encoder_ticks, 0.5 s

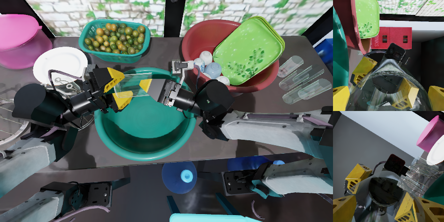R joints 43 99 40 68 -25 65, 287 57 246, 36 92 17, 50 -4 -87, 58. L joints -10 73 24 53 55 -96, 287 118 242, 41 -91 4, 1 5 100, 80. Camera 65 29 570, 39 -7 -92, -7 -100 4
2540,3170,2508,2827,1766,2792,58,1929,2879,2323,2655,2673,954,80

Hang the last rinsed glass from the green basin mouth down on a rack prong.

2540,3170,2508,2827,1766,2792,47,1929,2879,2324,2655,2673,956,47
